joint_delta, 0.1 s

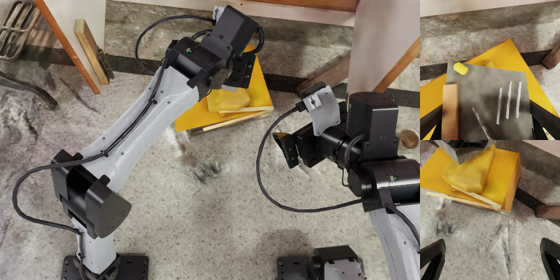R joints 6 56 60 -49 -19 -18, 269 -166 251, 62 40 -67, 53 -85 -1, 97. L joints -38 112 115 -57 -16 -19, 419 -20 244, 60 -12 -79, -24 -97 -3, 84. Camera -5 2 872, 36 1 -93, 1 -100 -1

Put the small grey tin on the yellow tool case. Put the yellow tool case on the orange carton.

R500500500500500500501 L483473413565493483494
